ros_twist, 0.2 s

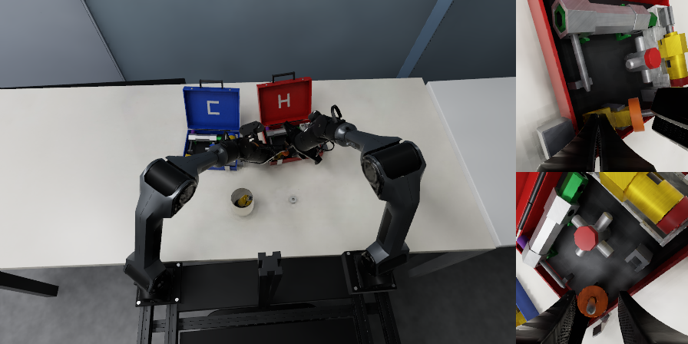R 384 -115 59, 28 34 -90, -62 -65 -44, 38. L 381 -58 29, 33 -59 -74, -14 -80 58, 0. Camera -153 26 922, 47 -3 -88, -5 -100 0

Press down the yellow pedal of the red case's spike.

right_twist: {linear: {x: 0.003, y: -0.051, z: 0.063}, angular: {x: 0.00, y: 0.00, z: 0.00}}
right_gripper: {position: 0.037}
left_twist: {linear: {x: 0.000, y: 0.000, z: 0.000}, angular: {x: 0.00, y: 0.00, z: 0.00}}
left_gripper: {position: 0.000}
